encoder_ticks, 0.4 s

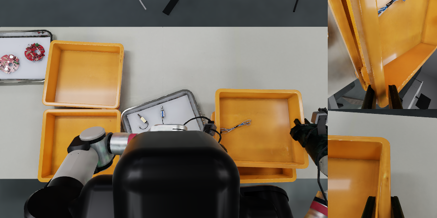R joints 16 -31 -44 -104 -74 52 -131, 240 -544 159, 70 -4 -71, -1 -100 4, 18. L joints -56 12 -67 -107 42 62 4, 116 -216 161, -16 -69 -71, 1 -72 69, 15. Camera 163 -9 998, 15 0 -99, -1 -100 0
2235,1690,1549,859,1201,2641,552,18,1416,2189,1291,827,2521,2755,2094,15

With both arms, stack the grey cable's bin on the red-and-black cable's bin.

2301,1746,1506,888,1079,2655,389,0,1463,2144,1225,831,2511,2738,2083,0
